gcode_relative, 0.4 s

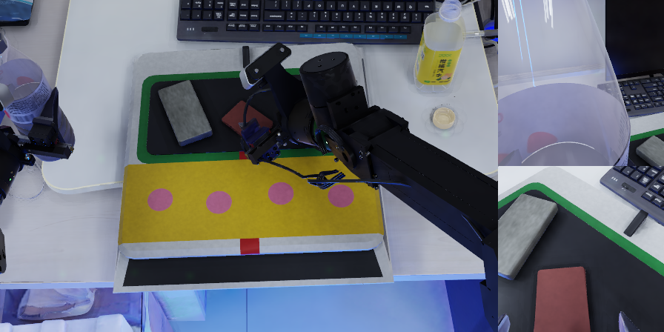R 545 -91 156, 69 44 -57, 53 -85 -2, 69. L 575 201 261, 90 -44 -2, -44 -90 1, 58. Camera 0 1 939, 51 -6 -86, -21 -98 -6

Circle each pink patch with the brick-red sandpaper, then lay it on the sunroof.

T1 G91 G1 X-0.9 Y0.1 Z-5.6 A0.1 B-0.1 C-0.1 S70.1
T2 G91 G1 X0.0 Y0.0 Z0.0 A0.0 B0.0 C0.0 S17.6
